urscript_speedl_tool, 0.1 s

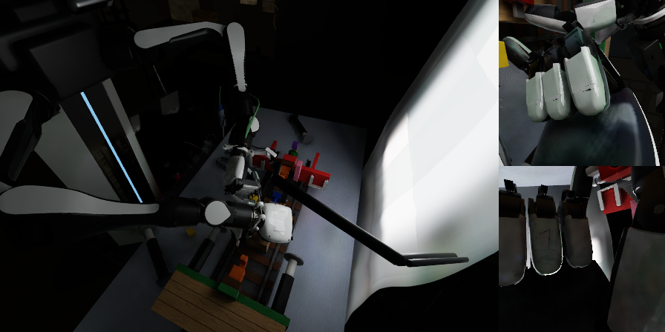R 53 606 354, 7 56 82, -97 -16 19, 42, tips 39 101 69, 40 34 75, 23 74 8, 39 72 -5, 53 72 -17. L 17 606 426, 17 96 -22, -43 -13 -90, 18, tips 29 -95 71, 31 -50 72, 20 -74 9, 32 -73 -5, 47 -73 -20. Camera 679, 0 73 68, 100 0 0

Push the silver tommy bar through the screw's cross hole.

speedl(in_tool([0.000, 0.000, 0.000, 0.00, 0.00, 0.00]), a=5) # right
rq_move(255) # right
set_thumb([0.000, 0.000, 0.000]) # right
set_index([0.000, 0.000, 0.000]) # right
set_middle([0.000, 0.000, 0.000]) # right
set_ring([0.000, 0.000, 0.000]) # right
set_little([0.000, 0.000, 0.000]) # right
speedl(in_tool([0.000, 0.000, -0.005, 0.53, -0.01, 0.15]), a=5) # left
rq_move(255) # left
set_thumb([0.000, 0.000, 0.000]) # left
set_index([0.000, 0.000, 0.000]) # left
set_middle([0.000, 0.000, 0.000]) # left
set_ring([0.000, 0.000, 0.000]) # left
set_little([0.000, 0.000, 0.000]) # left
